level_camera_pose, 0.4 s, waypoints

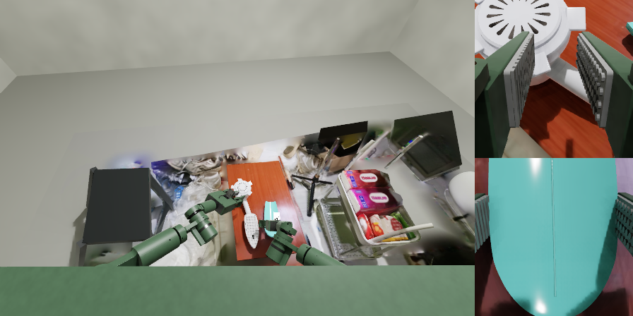R 173 986 364, 1 92 39, 100 1 -6, 73. L 15 891 468, 47 69 55, 76 -1 -65, 27. Base. Camera 1011, 0 79 62, 100 0 0
R543746341501592539600501494073 L504723367547569555576499435027 B500500500

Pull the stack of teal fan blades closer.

R552746335488592538595500531066 L507728365547569555577499436003 B500500498
